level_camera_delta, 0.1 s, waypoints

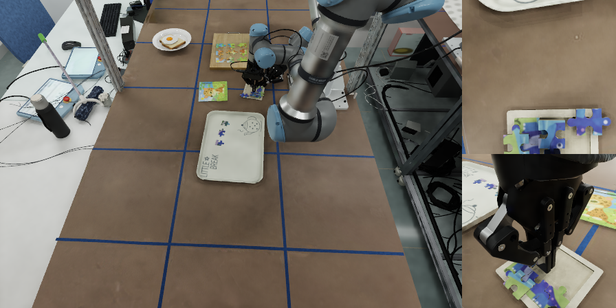R 159 966 1134, -65 64 -40, -53 0 85, 0. L 104 959 1093, -1 100 0, -97 -1 24, 6. Camera 984, -1 81 59, 100 1 0

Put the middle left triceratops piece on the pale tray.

R500500500500499499501 L499496500500500499494
